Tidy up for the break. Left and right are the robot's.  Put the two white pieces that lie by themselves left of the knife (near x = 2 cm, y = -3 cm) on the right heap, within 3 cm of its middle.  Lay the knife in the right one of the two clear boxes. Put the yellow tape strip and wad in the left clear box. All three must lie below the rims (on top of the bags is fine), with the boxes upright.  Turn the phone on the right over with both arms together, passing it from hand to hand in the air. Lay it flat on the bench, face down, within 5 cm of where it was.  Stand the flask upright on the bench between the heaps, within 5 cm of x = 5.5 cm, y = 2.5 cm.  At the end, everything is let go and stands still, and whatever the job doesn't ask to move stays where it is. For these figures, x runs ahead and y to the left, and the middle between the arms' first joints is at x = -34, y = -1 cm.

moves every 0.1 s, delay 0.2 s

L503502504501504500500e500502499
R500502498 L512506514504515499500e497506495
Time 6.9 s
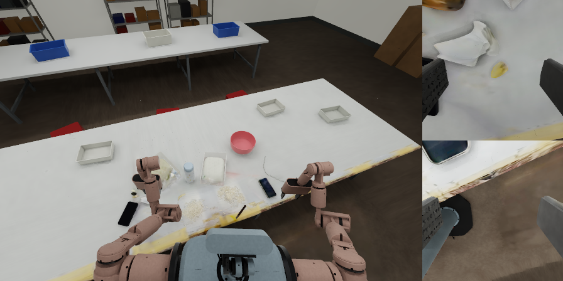C550 R627773364501600499600499495082e644739319 L412773371496600502600504499082e437742327

R500502498 L528511523507529498500e496511491
R500502499 L545515526509539496500e495515487
L560518522509544495500e494517484
L570519513508545493500e494517483
L571518501507542492500e495516484
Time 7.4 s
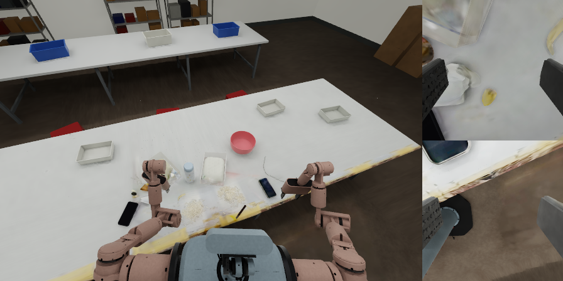C550 R627773364501600499600499495082e644739319 L431778381507599513585501448082e436746323

L560514493505533493500e496513486
L539509492503521495500e497508491
L515504496501509498500e498504496
L502502499
hold
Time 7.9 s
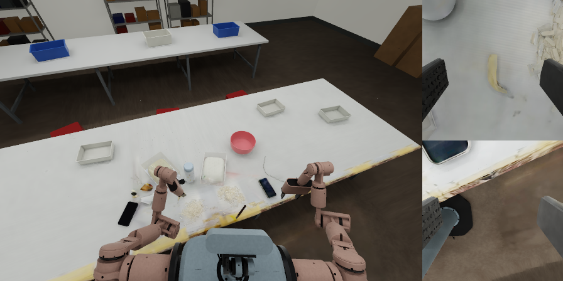C550 R627773364501600499600499495082e644739319 L456784380524596513551500414082e435751318

hold
hold
L499506500500500500460
L499511500500500500460
L499514500500500500470
L498514500500501500483e483506494
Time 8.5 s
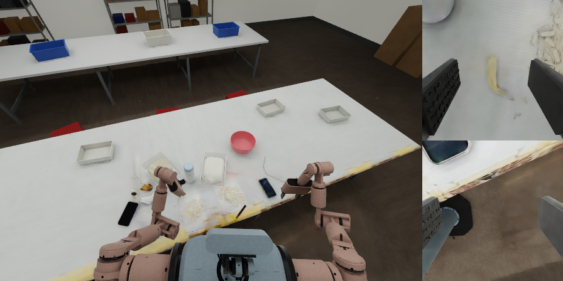C550 R627773364501600499600499495082e644739319 L456785380524596514550500413047e433752317

L498514500500501500491e481506495
L497514500
L499509500
L499508499
L499509500e488503497
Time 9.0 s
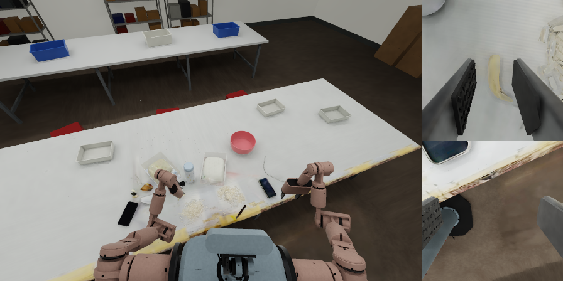C550 R627773364501600499600499495082e644739319 L456791380525596514550500413031e429755314

L499509500e486503497
L498508500
L499508500
L499508500
L499507500
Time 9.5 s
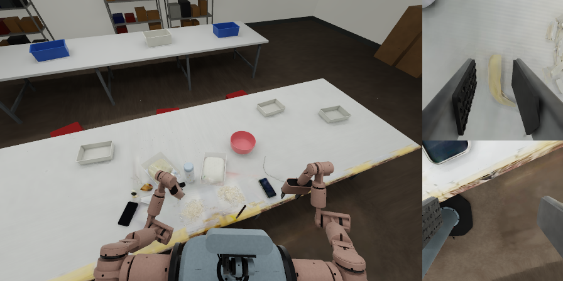C550 R627773364501600499600499495082e644739319 L456795381525596514550500413030e425756313

L499506499
L500505499e491501499
L500505500e489501499
L498505500
L498505500
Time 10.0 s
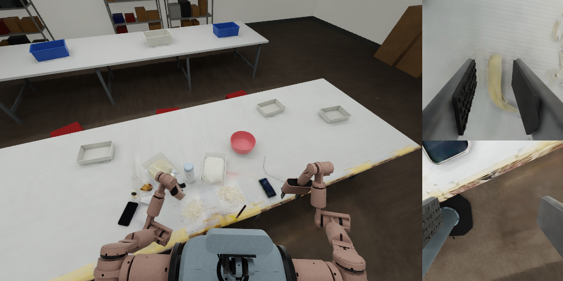C550 R627773364501600499600499495082e644739319 L456798381525596514550500413030e423757312

L499504500
L500503500
L500503499
L500503499
L500503500
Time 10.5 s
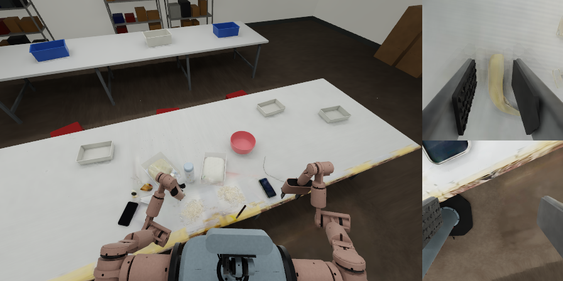C550 R627773364501600499600499495082e644739319 L455800381525596514550500413030e422757311

L500503500
L500503500
L500502500e493500500
L499502500e493500500
L498503499
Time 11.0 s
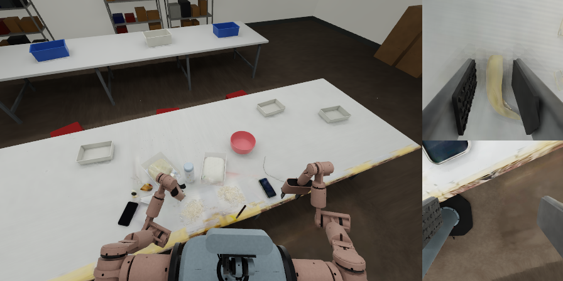C550 R627773364501600499600499495082e644739319 L456801381525596514550500413030e422758311

L500503500
L500503500
L500502500
hold
hold
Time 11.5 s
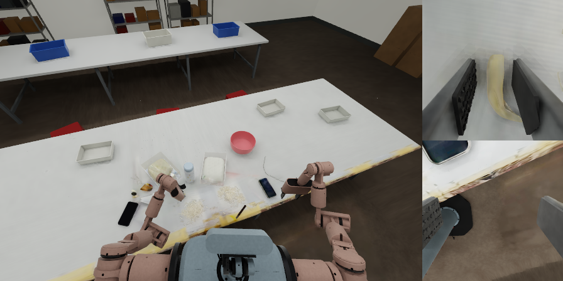C550 R627773364501600499600499495082e644739319 L456802381525596514550500413030e420758310

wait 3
L500499500
L500499500500501500495
L499500500500501500495
L499500500500500500495
L499501500500500500495
L500500500500500500495
L500500500500500500495
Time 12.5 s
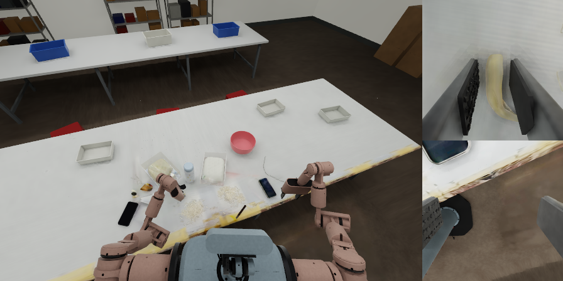C550 R627773364501600499600499495082e644739319 L456802380525596514549500413025e420758310

L500500500500500500495
L499500500500500500495
L500500500500500500495
L500501500500500500495
L500500500500500500495
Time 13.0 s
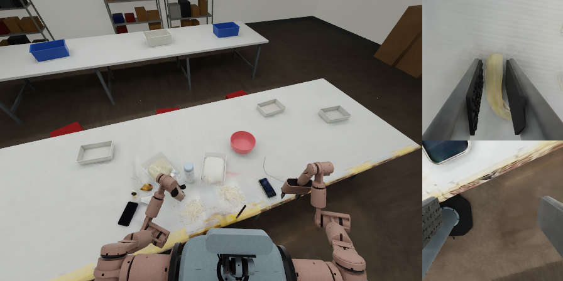C550 R627773364501600499600499495082e644739319 L456802380525596514549500413018e420758311

L499500500500500500495
L499500500500500500495
L499500500500500500495
L500500500500500500495
L500497502500500500508
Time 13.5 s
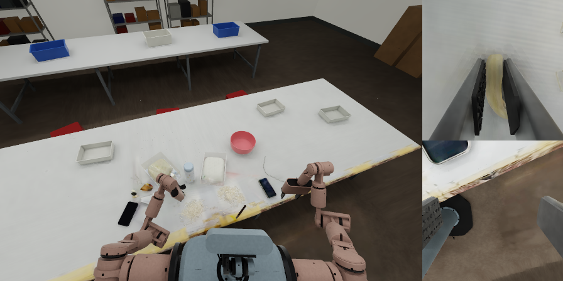C550 R627773364501600499600499495082e644739319 L456802380525596513549499413014e420758311

L500493504
L500490505
L500489505
L499489505
L499490505
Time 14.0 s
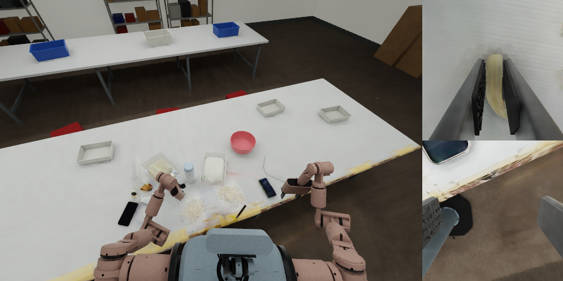C550 R627773364501600499600499495082e644739319 L455800381524596513549500413014e420757312

L500490505
L500490505
L500489505
L500489505
L500494503
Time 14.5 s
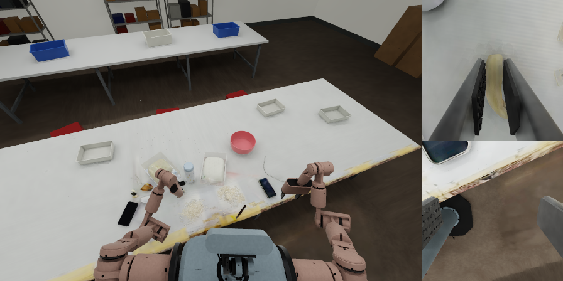C550 R627773364501600499600499495082e644739319 L455795384524596513549500413014e420754316

L500498501
hold
hold
L487487516501492501500e502492510
L464461541502475502500e505476528
L460453544502472501500e506470532
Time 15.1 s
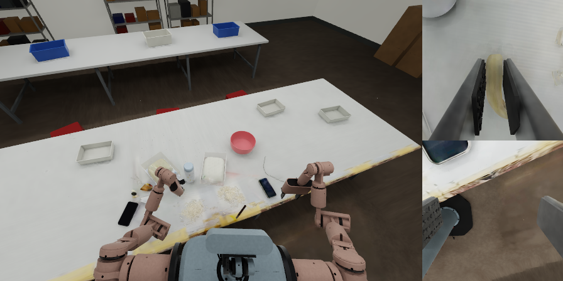C550 R627773364501600499600499495082e644739319 L454792386523596514551500414014e421752319

L480472524502487500500e504482519
L496491507
hold
hold
hold
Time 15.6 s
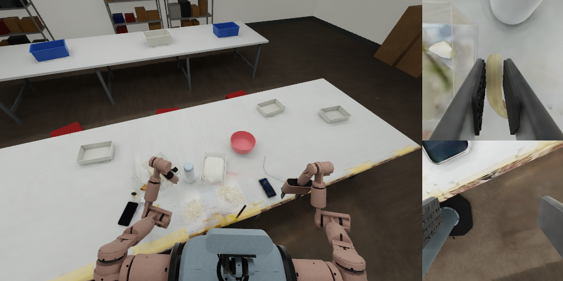C550 R627773364501600499600499495082e644739319 L443779399518596522572502431014e423744328

L490500510500492500500e501496503
L466499532500475499500e503488510
L440499549501458498500e505480517
L427501550501452499500e507475519
L435503537501459499500e507476518
L459503521500474499500e505483512
L484501508500490500500e502492506
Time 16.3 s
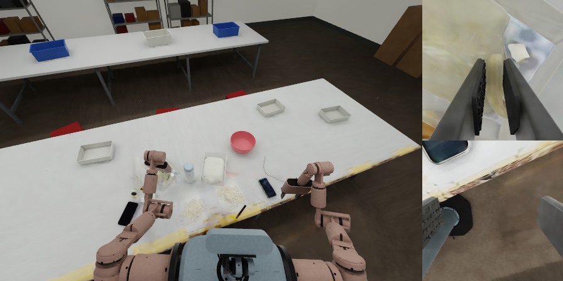C550 R627773364501600499600499495082e644739319 L419781416504596528598501483014e425738333

L497499503
hold
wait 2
L500504500
L500509500
L499511500
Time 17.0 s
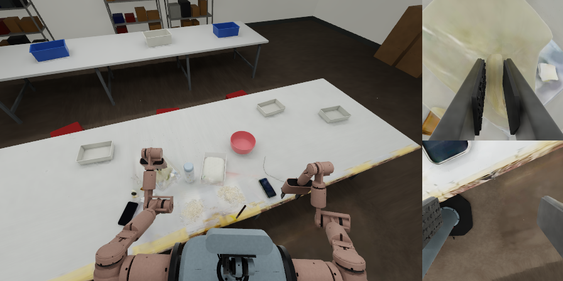C550 R627773364501600499600499495082e644739319 L412782420500596529600500499014e426734335

L500511499
L500511499e491506496
L500511499e490506496
L500507499
L499503500500500500520
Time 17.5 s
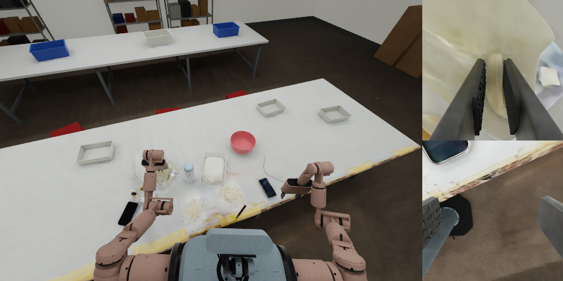C550 R627773364501600499600499495082e644739319 L413786421500596530600500498014e425736334

L500501500500500500520
L500500500500500500508
hold
hold
hold
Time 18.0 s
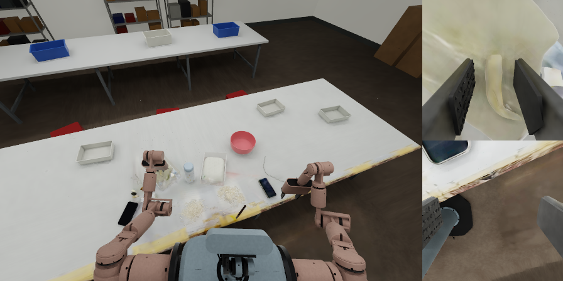C550 R627773364501600499600499495082e644739319 L413787421500596530600500498033e424737333

L500496500
L500492500
L500490500500500500517
L500490500500500500517
L500489500500500500514e492496503
L500489500500500500509e491496503
L499489500
L500489500
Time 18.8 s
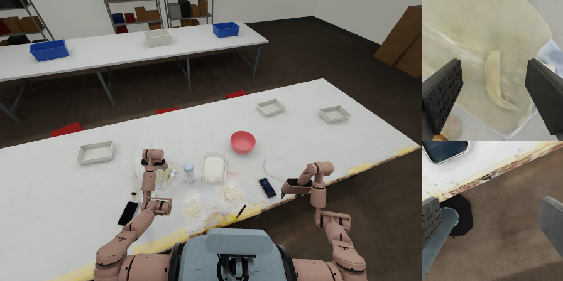C550 R627773364501600499600499495082e644739319 L413784420501596528600500499056e423735334

L500493500
L500498501
hold
hold
L500499492499497499500e503502498
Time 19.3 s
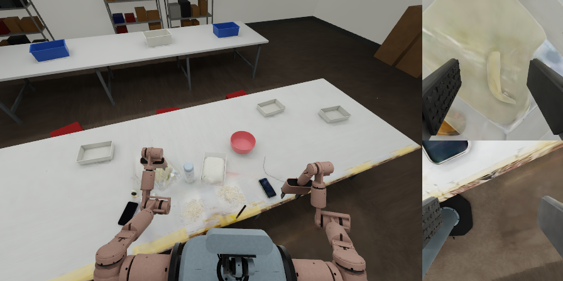C550 R627773364501600499600499495082e644739319 L413780420500596529600500498058e423735334

L499498471496488499500e511510493
L499498445493478498500e520518486
L501501423490472496500e527523480
L504503413489468494500e529523477
L507504419490471494500e525519479
L507503445493481496500e517512485
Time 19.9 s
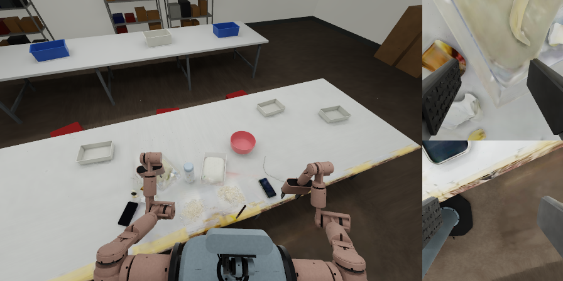C550 R627773364501600499600499495082e644739319 L411778396495598517594498533058e429740330

L503502477497492498500e508505493
L501501495
hold
hold
hold
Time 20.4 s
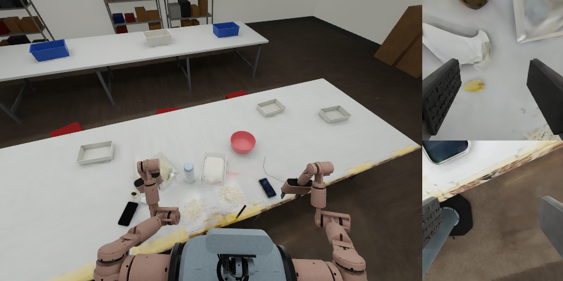C550 R627773364501600499600499495082e644739319 L412779377497600508584498555058e436745323

L502514483498494499500e505510488
L505538448493481497500e515526466
L506544437491478496500e518528460
L504525463495488498500e510515476
L502507490499497499500
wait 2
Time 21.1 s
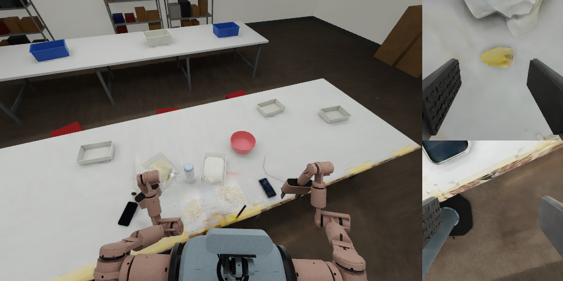C550 R627773364501600499600499495082e644739319 L413792358500600499568501573058e440753312

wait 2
L501505500
L501510501
L501511502
L502512501
L502512501
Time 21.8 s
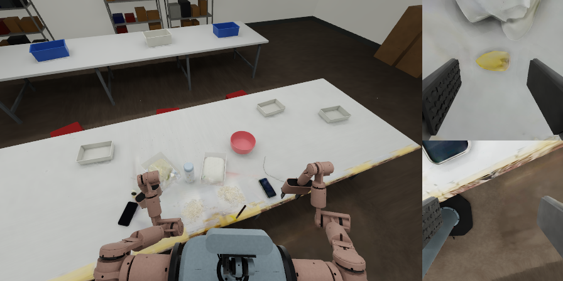C550 R627773364501600499600499495082e644739319 L413794360500600501569500573058e440754312

L501513500e491508492
L501512500e488508491
L499511499
L499509499
L500506499
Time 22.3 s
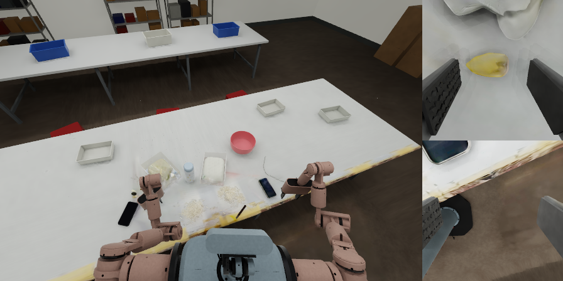C550 R627773364501600499600499495082e644739319 L415800360501600500568499573058e438757308

L500504500
L500504500e488505496
L500503500e486505496
L498503499
L499501499500500501495
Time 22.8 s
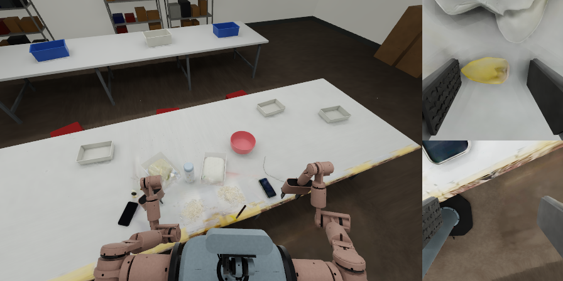C550 R627773364501600499600499495082e644739319 L415803360501600500568499573058e436758306

L500500499500500500495
L500501500499500500493
L500500500500500500493
L500500500500500500493
L500500500500500500493
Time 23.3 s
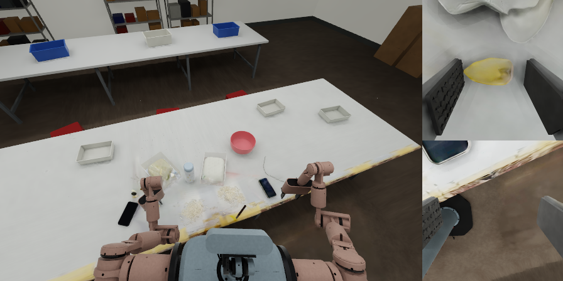C550 R627773364501600499600499495082e644739319 L415803360500600500569500573051e435759306

L500500500500500500493
L500500500500500500493
L501500500500500500493
L500500500500500500493
L500500500500500500493
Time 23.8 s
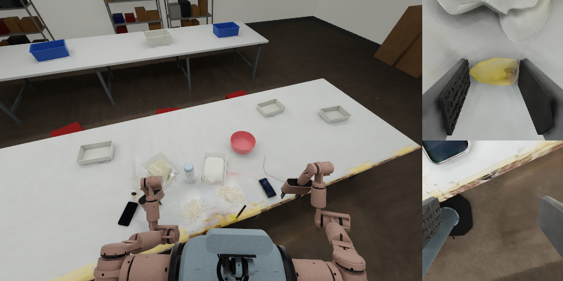C550 R627773364501600499600499495082e644739319 L415803360500600500569500573041e435759306

L500500500500500500495
L500500500500500500506
L500495500
L500489500
L500487500
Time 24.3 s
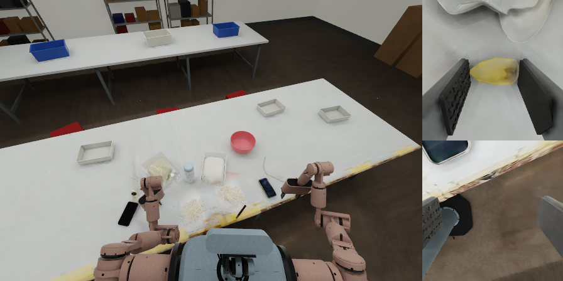C550 R627773364501600499600499495082e644739319 L415803360500600500569500573041e434759306

L500486501e492498506
L500486501e491498506
L499486500
L499486500
L500486501
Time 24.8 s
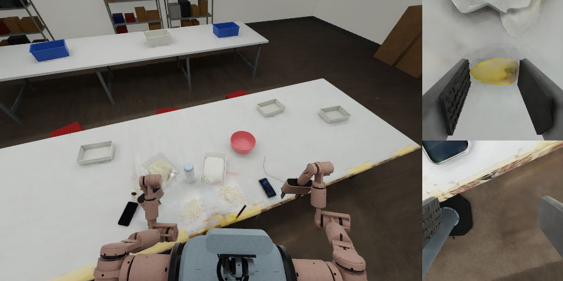C550 R627773364501600499600499495082e644739319 L415797359501600499568500573041e433757309

L500486501
L500486501
L500492501
L500497501
hold
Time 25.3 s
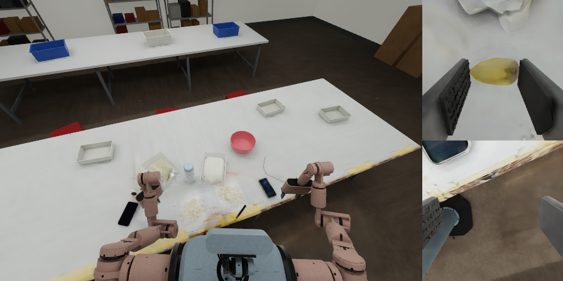C550 R627773364501600499600499495082e644739319 L415790360501600499568500573041e431754314

hold
L492487523503499501500e487491515
L477462563508496503500e462471541
L472453570509495503500e456463545
L481471538505497502500e475477525
L494491510
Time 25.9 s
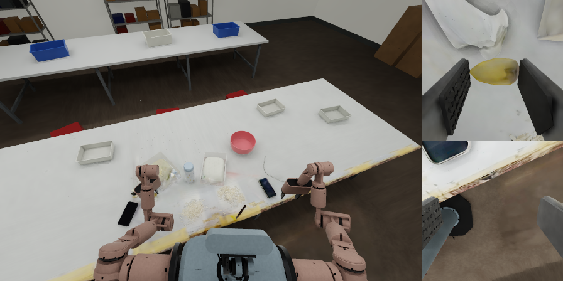C550 R627773364501600499600499495082e644739319 L410781375499600506565496576041e425750321

hold
hold
hold
L501500504e499499501
L502499514501499500500e498495505
L505498527502497500500e496490509
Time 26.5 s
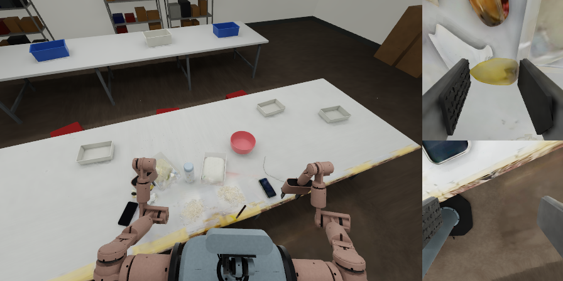C550 R627773364501600499600499495082e644739319 L407777381497600508564495577041e419743328

L509498539503496500500e494485513
L511498546504495500500e492481517
L512498551504492499500e491476519
L512500552503490499500e490472520
L510501550503488498500e490470520
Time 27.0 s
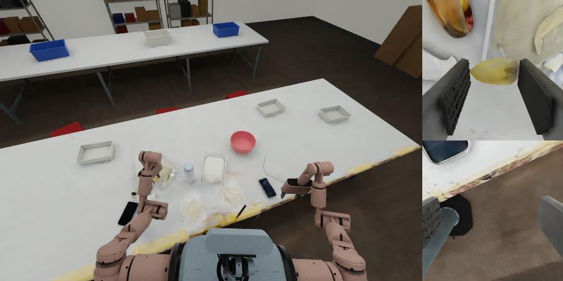C550 R627773364501600499600499495082e644739319 L412777398497599513557491582041e417737333

L507502547503486497500e490469519
L503502543503484496500e489468517
L499502537503483496500e490469515
L494503531503483497500e491471513
L491502525502484497500e492473511
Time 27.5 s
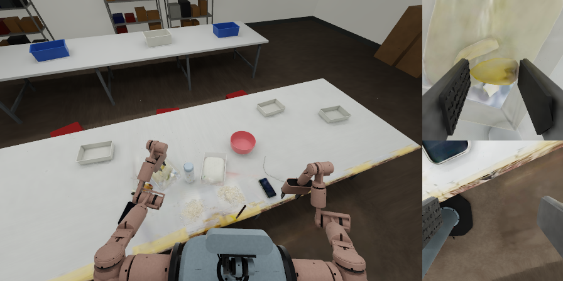C550 R627773364501600499600499495082e644739319 L417779422499598517533484593041e413722342

L489501520502485497500e493476509
L490500515502488498500e495482506
L493500508501494499500e497489504
L497499503e499495502
hold
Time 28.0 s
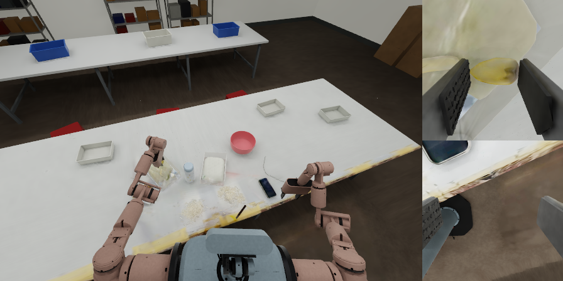C550 R627773364501600499600499495082e644739319 L414780433499598520507480598041e410712347

hold
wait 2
L500505500
L500509500
L499511499
L500510499
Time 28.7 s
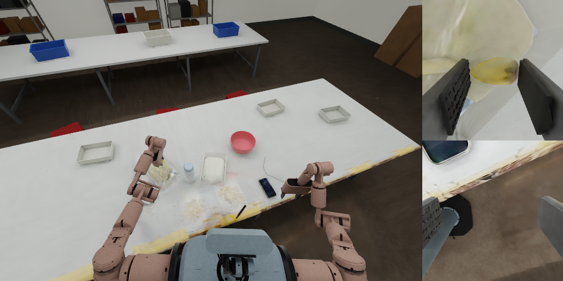C550 R627773364501600499600499495082e644739319 L413780434499598521506479598041e409711347

L500507500
L500506500
L500507500
L500507500
L500504499500500500520
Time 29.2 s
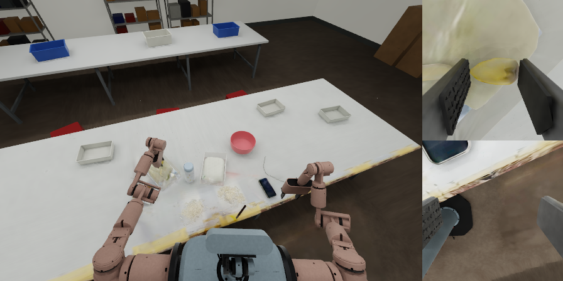C550 R627773364501600499600499495082e644739319 L413784434499598521505479598041e409712347

L500501500500500500520
L499501500500500500508
hold
hold
hold
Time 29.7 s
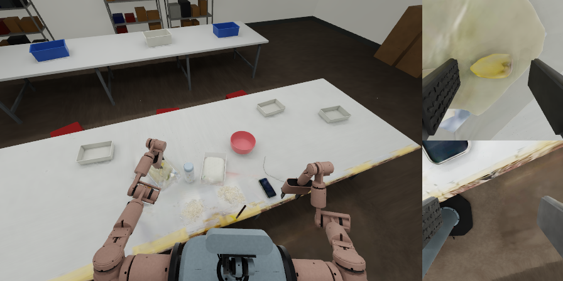C550 R627773364501600499600499495082e644739319 L413786433499598521505479598060e409712347

L500496500
L500492500
L500490500500500500522
L500490500500500500522
L500490500500500500508
L500490500
L500494500
L501498501
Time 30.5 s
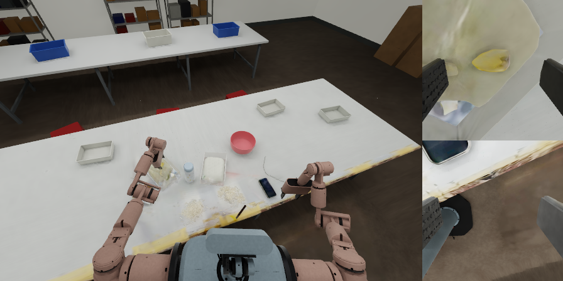C550 R627773364501600499600499495082e644739319 L413782433499598520506480598081e409712347

L500500500
hold
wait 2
L505497504501502499500e500498501
L517491513505507498500e500498501
L535482525510514497500e498499501
